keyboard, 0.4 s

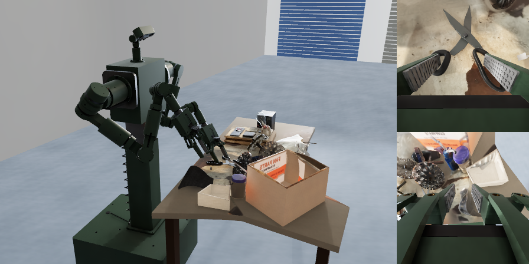R 22 663 1549, 50 86 -1, -49 28 -82, 35. L 134 849 1865, 46 82 -34, -60 0 -80, 84. Camera 859, 0 34 94, 100 0 0

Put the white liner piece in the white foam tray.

R> d38 f52 w77 i13 e14 j12 x1
